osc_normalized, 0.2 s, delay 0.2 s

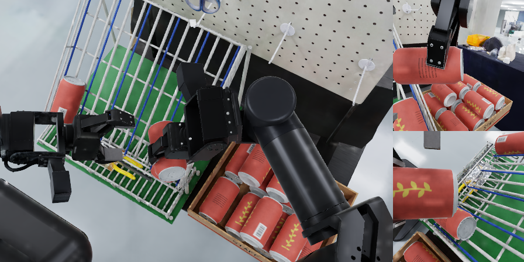R 367 20 317, -17 33 -93, 58 -73 -37, 64. L 360 97 331, 58 -73 -37, -37 17 -91, 107. Camera 140 -177 1111, 35 21 -91, 51 -86 0

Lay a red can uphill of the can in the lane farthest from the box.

[0.001, 0.000, -0.002, 0.000, 0.000, 0.000, 0.56, 0.063, -0.091, -0.050, -0.002, 0.014, 0.015, -0.65]
